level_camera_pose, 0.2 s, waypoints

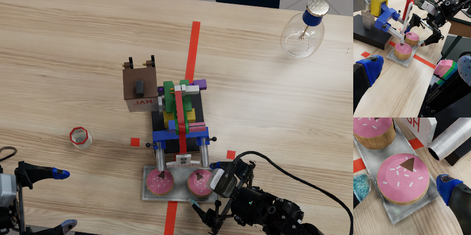R 54 872 148, -70 57 43, 53 0 85, 78. L -191 742 101, 96 13 25, 28 -29 -92, 91. Camera 895, 0 95 32, 100 0 0
R514718287430557543553500585078 L452685275596513525528471408091

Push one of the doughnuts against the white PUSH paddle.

R514718288431558544553499585074
